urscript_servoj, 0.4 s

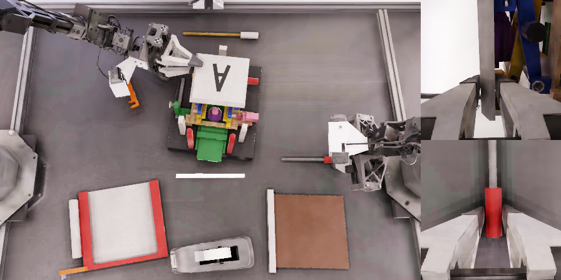R joints -14 -20 75 10 17 -20, 35 -279 14, 1 33 -94, 100 -3 0, 16. L joints 51 38 23 74 -83 60, 217 28 97, -36 -93 2, -3 -1 -100, 12. Camera -161 14 798, 30 -2 -96, -1 -100 1
servoj([-0.2387, -0.3476, 1.3046, 0.1776, 0.2947, -0.3571]) # right
rq_move(189) # right
servoj([0.8920, 0.6584, 0.3986, 1.2982, -1.4467, 1.0456]) # left
rq_move(205) # left

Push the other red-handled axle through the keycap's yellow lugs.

servoj([-0.2453, -0.3271, 1.3163, 0.1972, 0.2707, -0.3861]) # right
rq_move(255) # right
servoj([0.8910, 0.5774, 0.4184, 1.3934, -1.3427, 0.9600]) # left
rq_move(255) # left
